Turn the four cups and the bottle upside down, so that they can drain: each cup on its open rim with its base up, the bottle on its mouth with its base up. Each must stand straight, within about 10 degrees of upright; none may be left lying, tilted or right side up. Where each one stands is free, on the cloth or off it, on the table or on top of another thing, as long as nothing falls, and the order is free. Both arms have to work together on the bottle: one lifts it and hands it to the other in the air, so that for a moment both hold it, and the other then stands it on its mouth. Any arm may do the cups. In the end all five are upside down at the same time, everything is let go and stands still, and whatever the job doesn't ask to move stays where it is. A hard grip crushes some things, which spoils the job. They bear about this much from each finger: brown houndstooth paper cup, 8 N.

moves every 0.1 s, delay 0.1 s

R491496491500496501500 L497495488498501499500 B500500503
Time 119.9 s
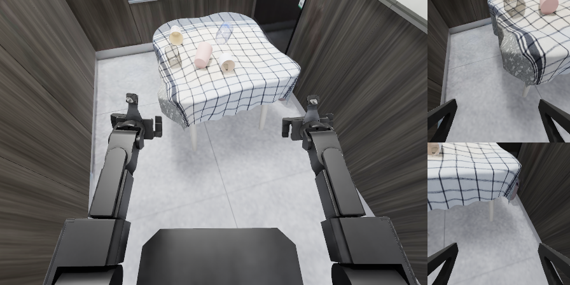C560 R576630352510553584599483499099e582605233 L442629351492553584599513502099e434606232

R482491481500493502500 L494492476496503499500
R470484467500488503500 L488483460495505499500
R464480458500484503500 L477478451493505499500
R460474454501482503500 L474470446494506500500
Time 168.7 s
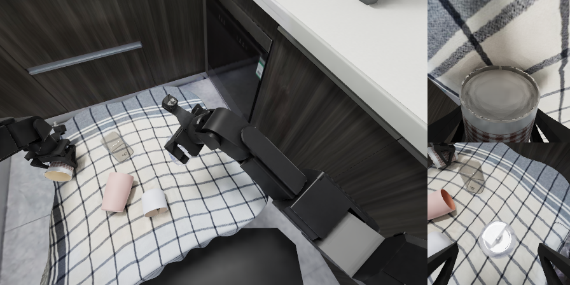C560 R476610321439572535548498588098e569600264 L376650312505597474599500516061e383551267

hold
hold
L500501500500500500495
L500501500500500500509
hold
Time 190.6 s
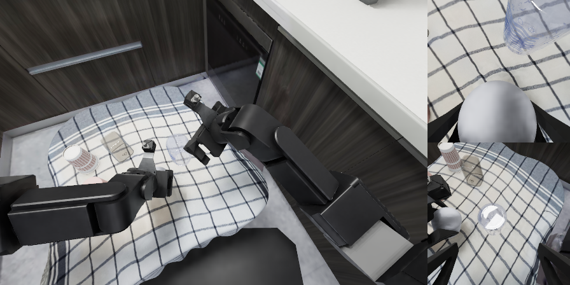C560 R488604317440572535548498588098e580598261 L462634299508586551599497489067e393569264

L494514503519507499500
L491519501518507499500
L488520498514505500500
L486516502512502500500
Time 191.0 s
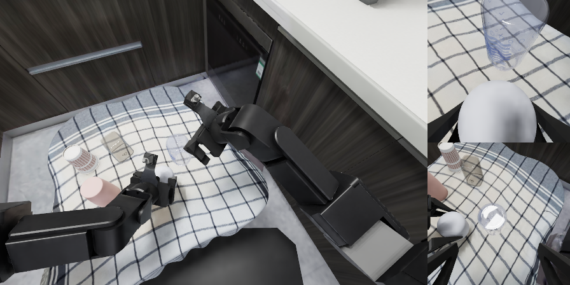C560 R488604317440572535548498588098e580598261 L463638301520567572597497476067e391573256

L489516503507501500500
L489518501503500502500
L491516502
L495515501
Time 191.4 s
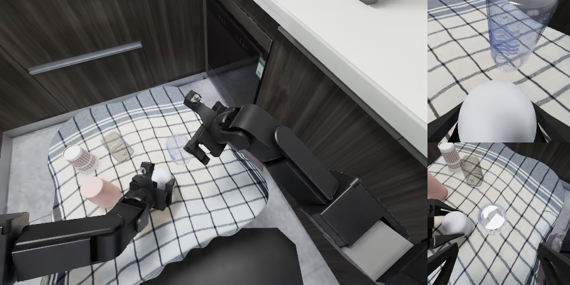C560 R488604317440572535548498588098e580598261 L461642302521561576597498474067e391574252

L497513499
L500511499e503508493
L503507499
L502505499
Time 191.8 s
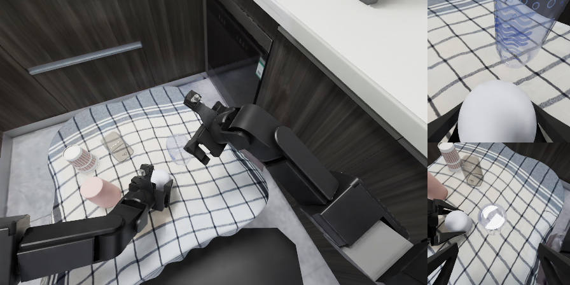C560 R488604317440572535548498588098e580598261 L459646302520561577597500475067e391575251

L502503500
L502502500
L502502500
L502502500
L502502499
L501502499
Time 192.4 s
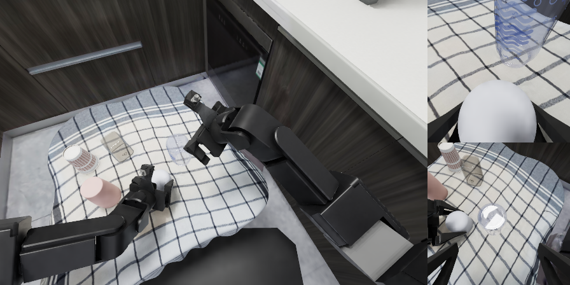C560 R488604317440572535548498588098e580598261 L460646302520560577597500475067e391576251

L501502499
L501502499
L500502499
L500502498
L500502498
L500501499500500500534
L500501499500500500534
L500500500500500500523
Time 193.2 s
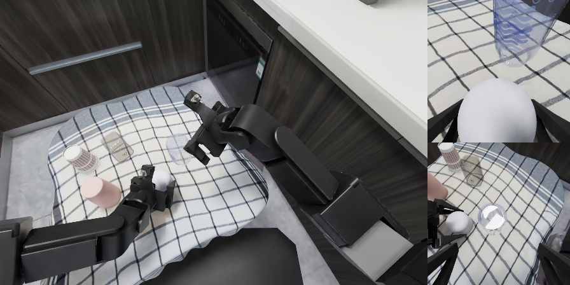C560 R488604317440572535548498588098e580598261 L460647301520561577597499475095e392576250

L500499501500500500505
hold
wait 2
L499487496
L497475489
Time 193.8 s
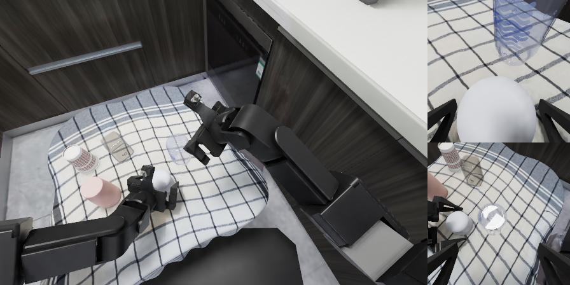C560 R488604317440572535548498588098e580598261 L459646301518562577597500477099e390575250

L497455484
L488446479
L485441488
L486440497
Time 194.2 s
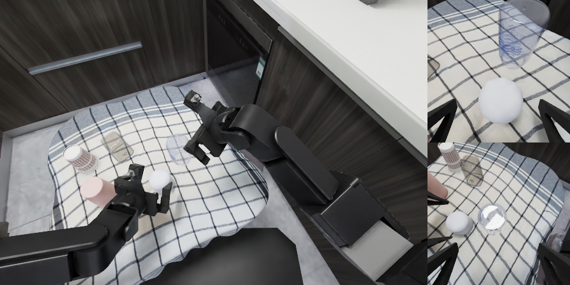C560 R488604317440572535548498588098e580598261 L457629294519563575597499476099e384568248

L485447509503501499500e478466494
L487457510503501499500e482472492
L491477506
L495490500
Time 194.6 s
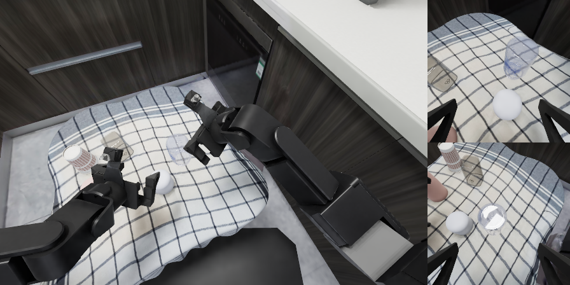C560 R488604317440572535548498588098e580598261 L453614297521561576597498475099e378558247

L496496501
L496497500
L496497501
L496497501
L496498501
L497498500
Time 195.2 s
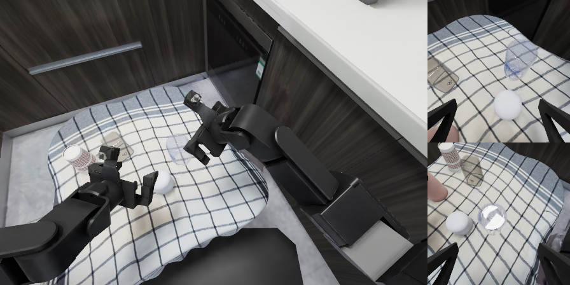C560 R488604317440572535548498588098e580598261 L452613297521561577597498475099e377557247

hold
hold
hold
hold
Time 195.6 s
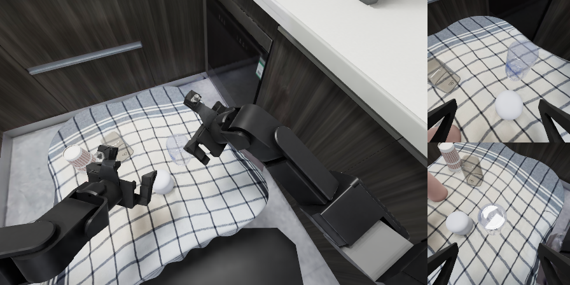C560 R488604317440572535548498588098e580598261 L452613297521561577597499475099e377556246

hold
hold
hold
hold
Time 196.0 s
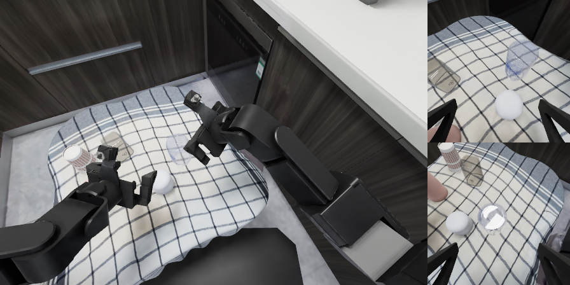C560 R488604317440572535548498588098e580598261 L452613297521561577597499475099e377556246

hold
hold
hold
hold
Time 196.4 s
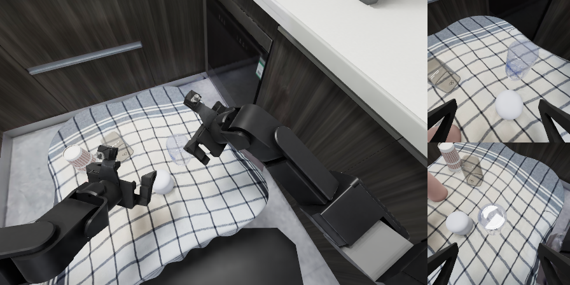C560 R488604317440572535548498588098e580598261 L452613297521561577597499475099e377556246

hold
hold
hold
hold
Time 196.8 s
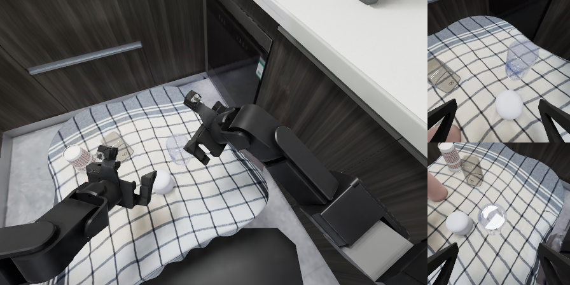C560 R488604317440572535548498588098e580598261 L452613297521561577597499475099e377556246

done
